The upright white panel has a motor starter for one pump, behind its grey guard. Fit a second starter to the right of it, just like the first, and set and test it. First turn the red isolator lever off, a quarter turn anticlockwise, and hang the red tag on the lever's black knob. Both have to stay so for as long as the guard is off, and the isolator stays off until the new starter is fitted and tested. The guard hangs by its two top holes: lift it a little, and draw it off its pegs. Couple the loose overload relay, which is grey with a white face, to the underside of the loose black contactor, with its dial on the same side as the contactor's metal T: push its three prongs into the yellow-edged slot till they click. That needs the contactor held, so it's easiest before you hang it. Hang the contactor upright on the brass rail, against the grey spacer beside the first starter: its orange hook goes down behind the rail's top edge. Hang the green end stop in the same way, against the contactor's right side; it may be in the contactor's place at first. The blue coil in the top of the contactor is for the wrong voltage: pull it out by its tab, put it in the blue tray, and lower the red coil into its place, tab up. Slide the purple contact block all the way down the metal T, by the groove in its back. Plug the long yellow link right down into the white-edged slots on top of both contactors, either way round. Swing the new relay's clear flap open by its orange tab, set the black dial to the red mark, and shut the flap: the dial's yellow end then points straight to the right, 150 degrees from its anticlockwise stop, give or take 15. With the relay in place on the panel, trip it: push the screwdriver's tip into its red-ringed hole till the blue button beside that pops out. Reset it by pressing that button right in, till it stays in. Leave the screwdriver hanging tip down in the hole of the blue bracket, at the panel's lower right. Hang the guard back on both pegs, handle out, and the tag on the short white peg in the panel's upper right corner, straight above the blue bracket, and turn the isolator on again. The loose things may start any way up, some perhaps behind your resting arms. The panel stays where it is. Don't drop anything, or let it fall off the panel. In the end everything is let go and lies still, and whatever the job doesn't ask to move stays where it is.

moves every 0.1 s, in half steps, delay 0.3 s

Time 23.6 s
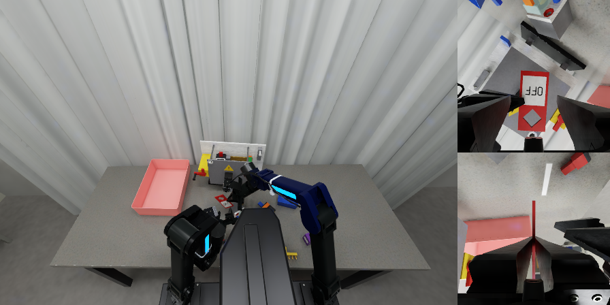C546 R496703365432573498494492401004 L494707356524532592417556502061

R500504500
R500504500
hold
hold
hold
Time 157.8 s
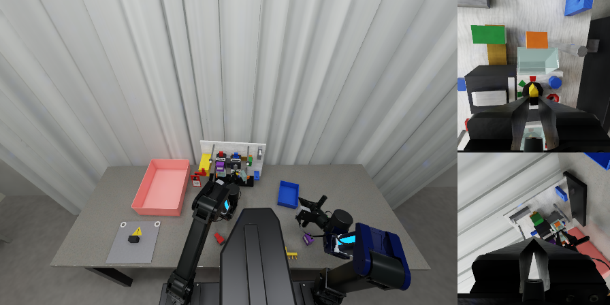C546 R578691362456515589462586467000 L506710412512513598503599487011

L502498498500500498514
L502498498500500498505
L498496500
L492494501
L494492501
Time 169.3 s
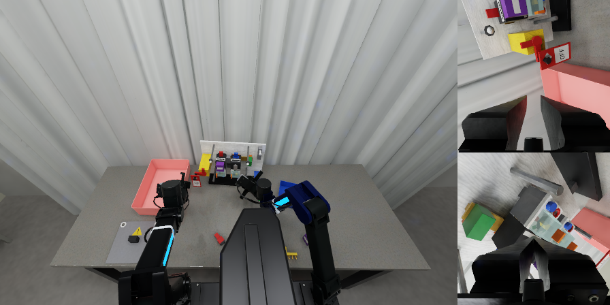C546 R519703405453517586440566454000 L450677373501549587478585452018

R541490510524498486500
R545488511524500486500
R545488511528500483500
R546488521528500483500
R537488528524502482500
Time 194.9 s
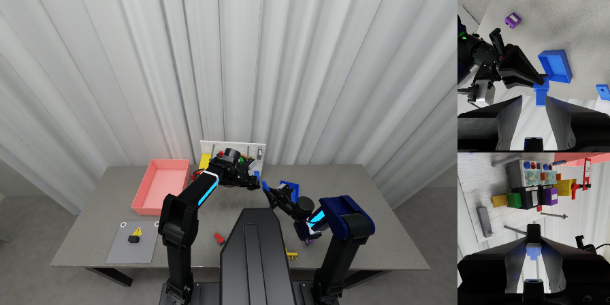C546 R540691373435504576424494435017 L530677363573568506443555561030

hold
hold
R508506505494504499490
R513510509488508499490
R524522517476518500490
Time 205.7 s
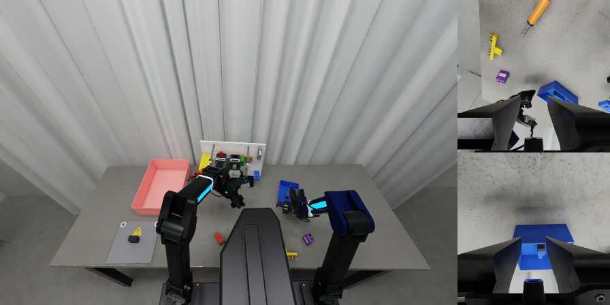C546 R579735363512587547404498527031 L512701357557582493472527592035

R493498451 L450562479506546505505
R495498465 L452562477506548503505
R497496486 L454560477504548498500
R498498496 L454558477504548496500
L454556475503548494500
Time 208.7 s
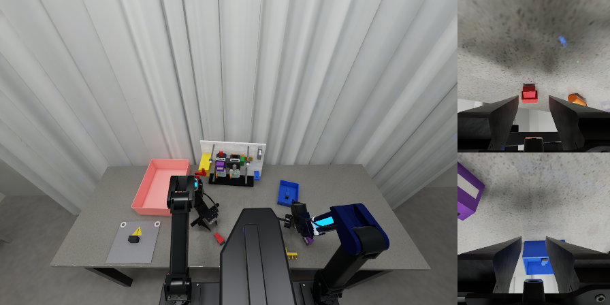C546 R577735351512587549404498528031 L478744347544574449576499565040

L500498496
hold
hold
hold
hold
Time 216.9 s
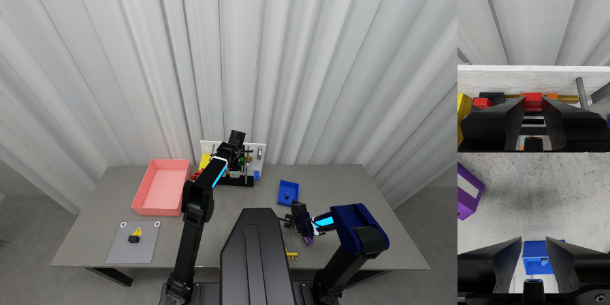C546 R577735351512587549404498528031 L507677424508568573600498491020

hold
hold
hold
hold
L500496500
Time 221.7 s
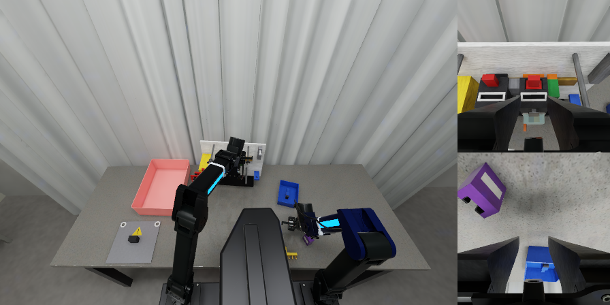C546 R583734346510590541401504514039 L505676410507567574600500490034

R510502481492480501500 L495492449
R516500480492478501500 L494498439
R519500476490476501500 L491500431
R510502477490480501500 L497496449
R508502479492480503500 L494498459
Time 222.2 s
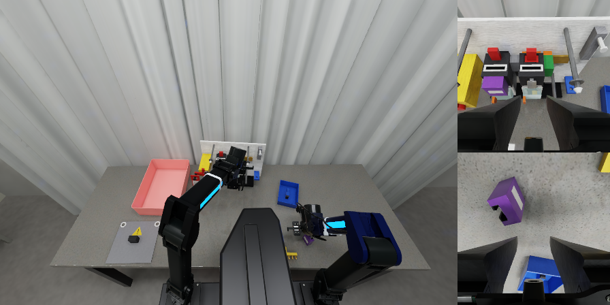C546 R588735341506594534400507498042 L504676392507568573600500490034

R510500481493480505500 L494500463
R512498483495480506500 L494500465
R507498487495482506500 L495500473
R503498490498484504500 L496500479
R499500492498488504500 L497498486
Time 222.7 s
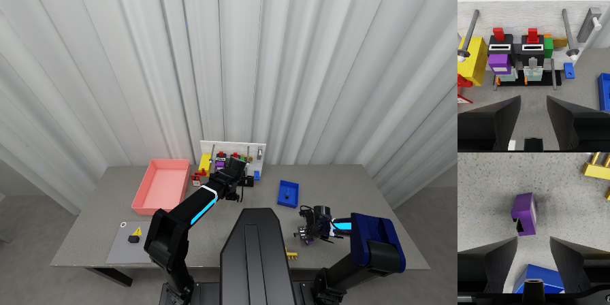C546 R592735336501596529401505485042 L503676382507568573600500490034

R496500496498492504500 L497498488
R494500497 L497498488
R494498499 L497498486
R494498501 L497498486
R494498501 L497500488
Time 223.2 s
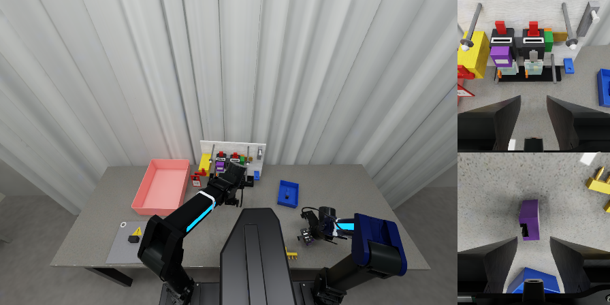C546 R593735334499596528402505479042 L502676379507568573600500490034

L499500494
hold
L498496502
L500496502
hold
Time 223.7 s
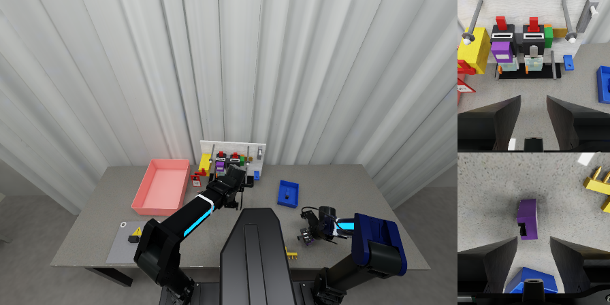C546 R593735335497596527402503478042 L502677376507567573600500491034

hold
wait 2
R507500493500492500500
R513500487498486502500
R513512487498482502500
R509524493498482502500
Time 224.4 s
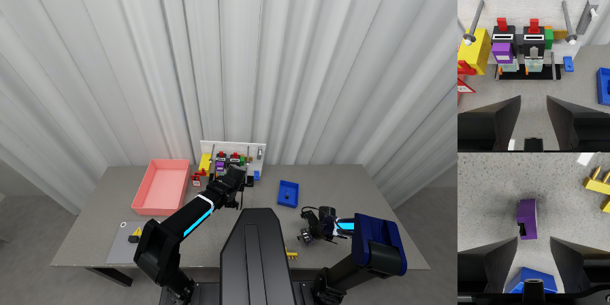C546 R593735334496596527403503477042 L502676376507567574600499491034

R502532500500488502500
R499528508502494500500
R497524510
R497520508
R498518504
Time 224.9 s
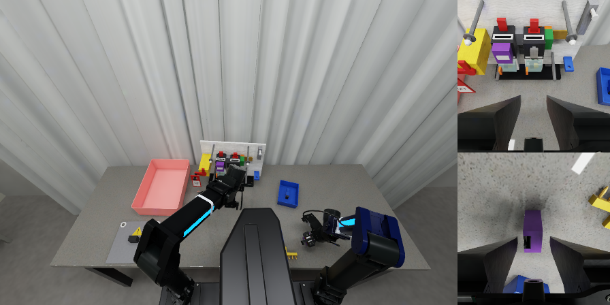C546 R595740333492597525405501468042 L502676376507567574600499491034

R498512502
R498512502
R496514502
R496516502
R498512502
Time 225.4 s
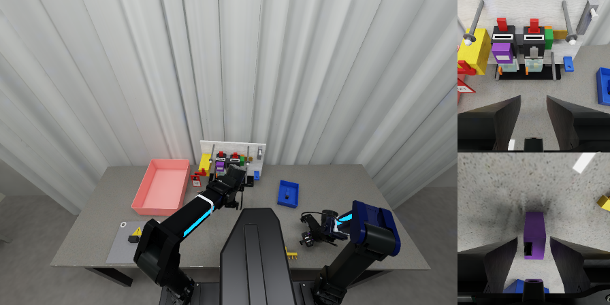C546 R595743334492596526405501467042 L502676376507567574600499491034

R500506500500502500460
R500502498500500500460
R498502498500500500471
R498502498500500500476
R498502498500500500476
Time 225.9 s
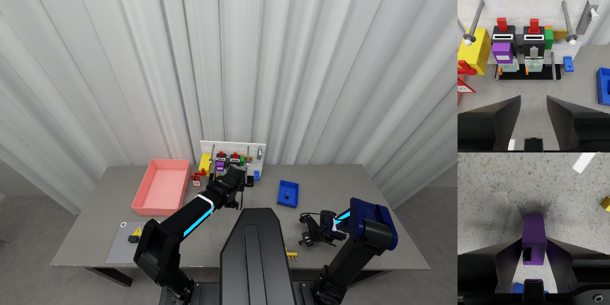C546 R595745335492596526405501467024 L502676376507567574600499491034

R500500498500500500476
R500500498
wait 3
R498482502
R496462502498502502490
R480450520491504505490
R466448535487508507490
R467462529487508507490
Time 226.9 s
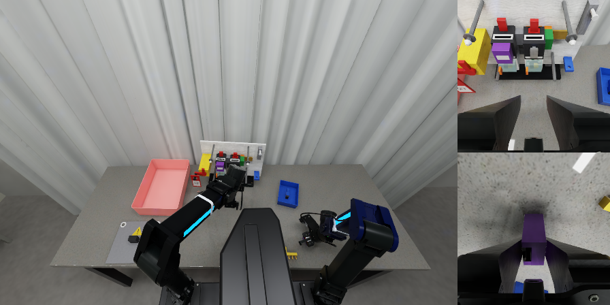C546 R594741336492596525405500467024 L502676376507567574600499491034

R465472525483512506490
R457474532479512506490
R447470543479512506490
R446470537478514502490
R444470533476514500490
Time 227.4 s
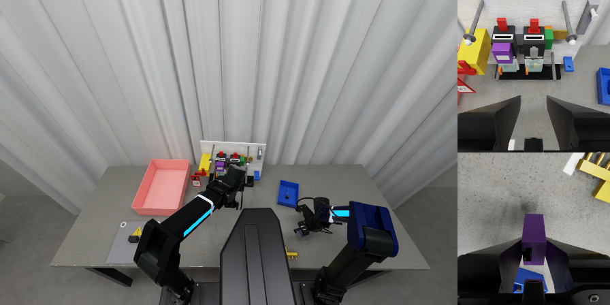C546 R584732345487598515404492472024 L502676376507567574600499491034

R445470531478514500490
R445470529478514498490
R443468524479514494490
R441468524479512494490
R442466520479512492490 L504506496498504496500
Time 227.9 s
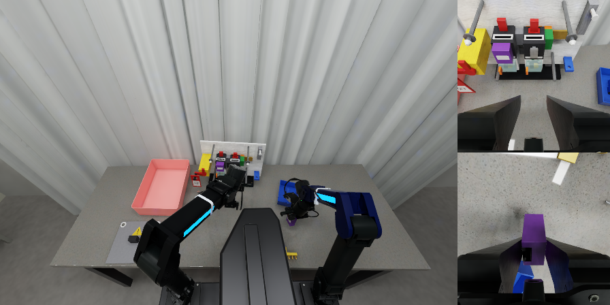C546 R570725354487599501402487482024 L502676376507567574600499491034

R444466516479512490490 L509510493499506492500
R446468515479512488490 L515514489499508488500
R446468513481512486490 L522520484500514480506
R445466508482512484490 L528526481503518474506
R453470503484510484490 L528522485502516476500
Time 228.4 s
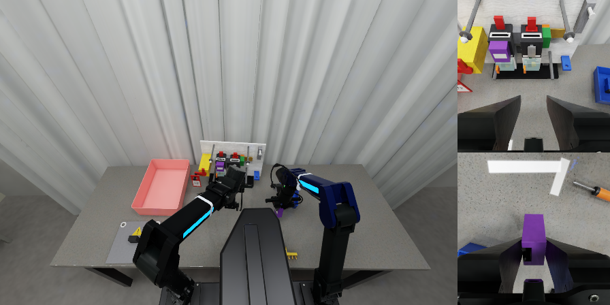C546 R554718361491599488401490490024 L504678375513567574599495488035

R480484498489508489490 L534522485503520472500
R503494494493504491490 L540526482503524466500
R510498497497502494490 L544530478506530462507
R508498501 L546526479508532461507
R506498501 L546524483510532463508
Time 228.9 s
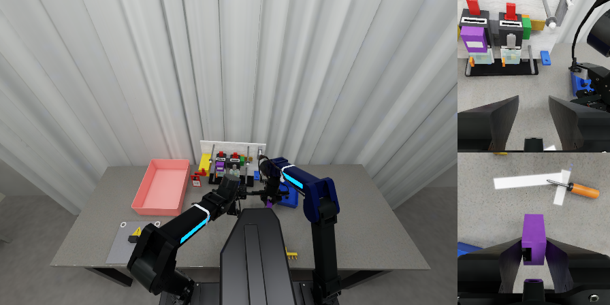C546 R546713362496598481400495496024 L509685370534562571594477475039

R506500501 L546524485510534465500
R506500501 L544524486509534467506
L544522486511536467500
L542524486513536467505
L540522486513538469500
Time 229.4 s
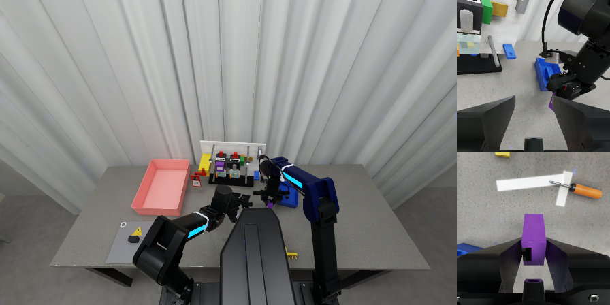C546 R547713362498598480400497496024 L520694365567543560574454450051

L539522488515538471500
L537522488515538473500
L535524490517540476500
L533524491517540476500
L529526491516538480500
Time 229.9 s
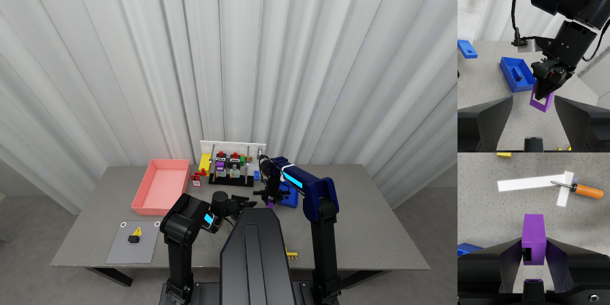C546 R547713362498598480400497496024 L529701363587524543549447431055

L523524490514534485500
L517520492509528489500
L509514493505518494500
L507514493502514496500
L506516497502514496500
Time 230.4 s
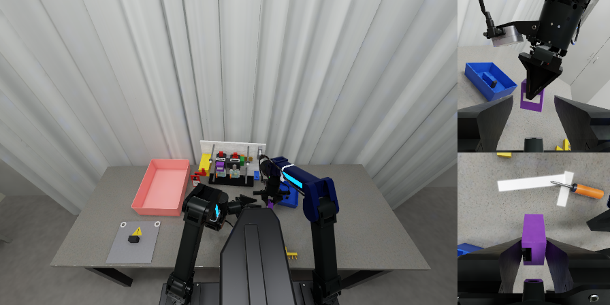C546 R547713362498598480400497496024 L536706363598506520520451415055

L504520496502514496500
L505520494502514496500
L505518494502514496500
L507518495502514496500
L503514494500510498500
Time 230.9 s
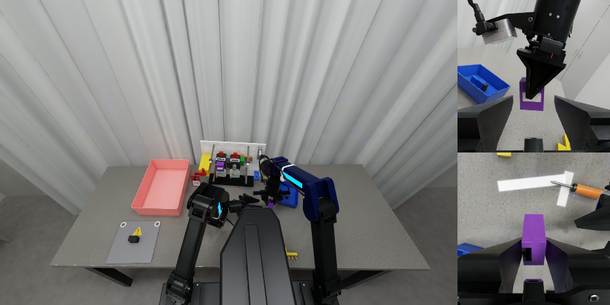C546 R547713362498598480400497496024 L538709363599502510510454412055

L499510494
L497508494
L496508496
L496508496
L496510496
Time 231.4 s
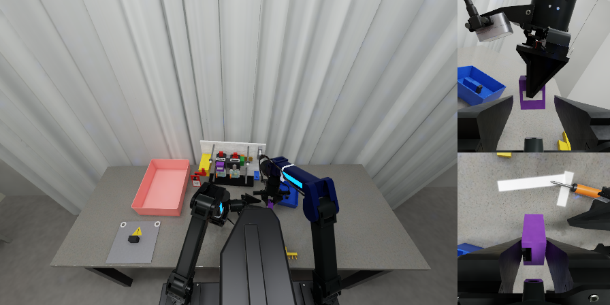C546 R547713362498598480400497496024 L539710363600500504504456410055

L496508496
L498504498
hold
hold
hold
L518502502502502500500
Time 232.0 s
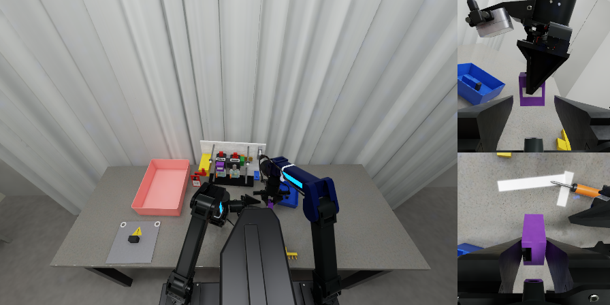C546 R547713362498598480400497496024 L539711363600500504503455411055

L530502505
L530504503
L526504503
L524502502
L522502504
L518502502
L516504500
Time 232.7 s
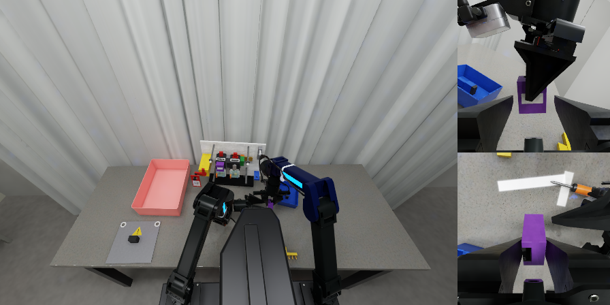C546 R547713362498598480400497496024 L544711363600500502502456410055

L516502502
L516502502
L514502501
L510504501502500502460
L504502502502500502460
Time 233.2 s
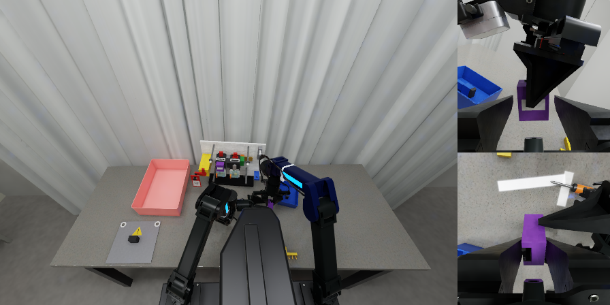C546 R547713362498598480400497496024 L548711364600500502502456410055

L502502502502498500460
L502502500500498500461
L502500500502498500461
L502500500502500500461
hold
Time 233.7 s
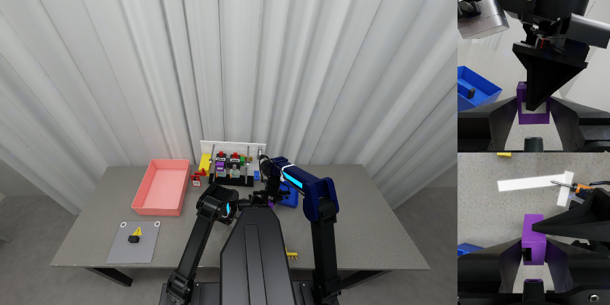C546 R547713362498598480400497496024 L549711364600501502502456410040

hold
hold
hold
R500500498500500500514
R500500498500500500512
R498500498500500500510
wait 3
